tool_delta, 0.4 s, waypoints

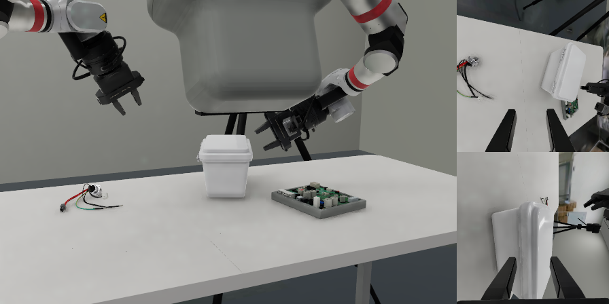R 99 227 1286, -87 46 -16, -47 -88 -1, 45. L -253 123 1185, 28 80 54, 82 -49 31, 39. Camera 382, 0 20 98, 100 0 0

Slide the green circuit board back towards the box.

R556395427543514476499 L500500500500500500501
